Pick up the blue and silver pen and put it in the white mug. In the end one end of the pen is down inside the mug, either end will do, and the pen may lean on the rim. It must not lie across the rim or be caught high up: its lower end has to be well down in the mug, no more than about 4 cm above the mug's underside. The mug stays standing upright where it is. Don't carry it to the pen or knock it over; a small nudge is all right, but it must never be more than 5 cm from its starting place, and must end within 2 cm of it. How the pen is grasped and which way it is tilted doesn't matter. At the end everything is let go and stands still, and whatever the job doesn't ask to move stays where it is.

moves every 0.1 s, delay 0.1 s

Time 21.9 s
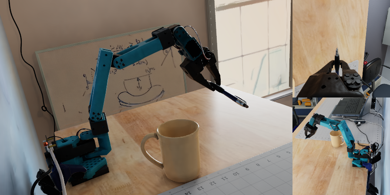C518 R537548396551585512418552478011

R498487485508516497490
R497487484508516497490
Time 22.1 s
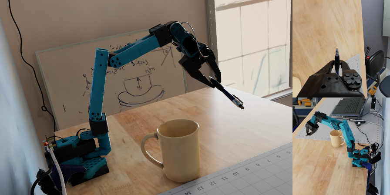C518 R537546393554584511417555492011

R496488484508516497490
R496488485508516497490
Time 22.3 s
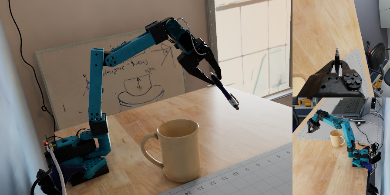C518 R536543389557582509418556506011

R496488486508516497490
R495488485508516497490
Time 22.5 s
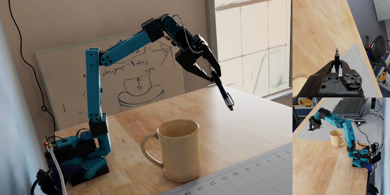C518 R535540386560580507421557520011

R494489485508515497490
R494490486509515497490
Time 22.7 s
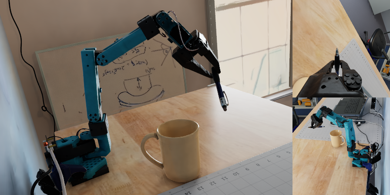C518 R534537383562578505425558533011

R493490486509516496490
R493490486509516496490
